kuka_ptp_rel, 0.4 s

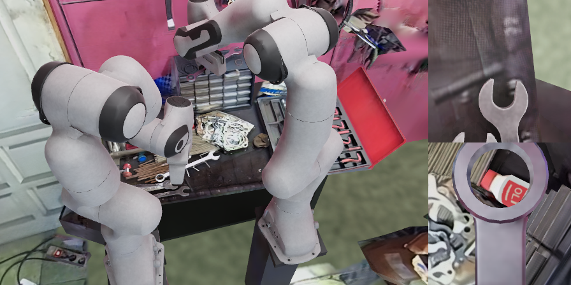R joints 27 7 -11 -125 1 131 -58, 525 -103 248, -1 -1 -100, 88 47 -2, 17. L joints -36 -8 -6 -170 -3 151 108, 211 64 116, -15 12 -98, -96 20 17, 52. Camera -516 121 1202, 59 -15 -79, -25 -97 0

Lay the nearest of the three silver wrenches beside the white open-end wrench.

R: PTP_REL {A1 -0.20, A2 0.01, A3 0.10, A4 0.04, A5 0.10, A6 0.21, A7 0.02}
R: GRIP(0.0)
L: PTP_REL {A1 0.12, A2 -0.11, A3 -0.07, A4 0.10, A5 -0.28, A6 -0.31, A7 0.16}
